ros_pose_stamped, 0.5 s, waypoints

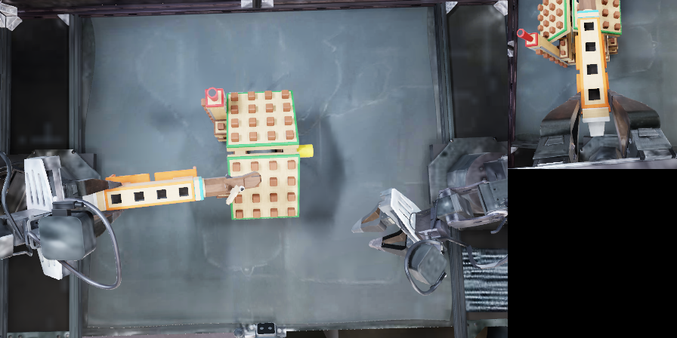R -94 -187 153, -32 66 -67, -65 -67 -35, 43. L -9 224 313, 19 -59 -79, -98 -4 -21, 31. Camera -8 15 856, 7 1 -100, -3 -100 -1
right_pose: {position: {x: -0.0939, y: -0.1873, z: 0.1533}, orientation: {x: -0.871, y: 0.279, z: 0.278, w: 0.292}}
right_gripper: {position: 0.0429}
left_pose: {position: {x: -0.0093, y: 0.2239, z: 0.3127}, orientation: {x: 0.660, y: -0.676, z: 0.293, w: 0.145}}
left_gripper: {position: 0.0312}

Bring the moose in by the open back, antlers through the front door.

right_pose: {position: {x: 0.0340, y: -0.1732, z: 0.1552}, orientation: {x: -0.674, y: 0.532, z: 0.329, w: 0.392}}
right_gripper: {position: 0.0438}
left_pose: {position: {x: 0.0431, y: 0.3027, z: 0.2872}, orientation: {x: 0.674, y: -0.716, z: 0.133, w: 0.123}}
left_gripper: {position: 0.0000}
